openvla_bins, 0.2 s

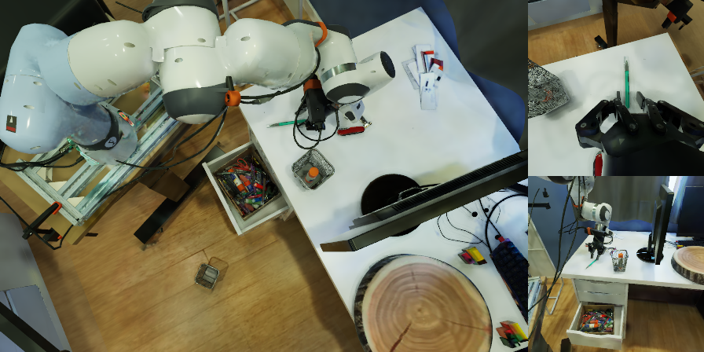R 117 -183 1070, -52 25 82, -16 -97 19, 41. Camera 1038, 0 -21 -98

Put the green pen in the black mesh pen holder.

127 129 132 128 128 128 116
